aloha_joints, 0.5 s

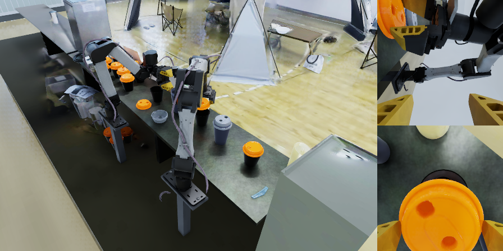R joints 39 107 96 -64 1 1, 324 -52 151, 22 17 -96, 61 -79 0, 78. L joints -10 83 32 53 82 -92, 251 96 225, -4 -100 0, 0 0 100, 56. Camera -426 -849 852, 51 60 -62, 77 -64 0
[-0.183, 1.454, 0.555, 0.919, 1.431, -1.600, 0.59, 0.678, 1.860, 1.683, -1.116, 0.012, 0.020, 0.83]

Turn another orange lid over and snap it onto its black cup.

[-0.183, 1.454, 0.555, 0.919, 1.431, -1.600, 0.60, 0.664, 1.959, 1.780, -1.158, 0.003, 0.001, 0.80]
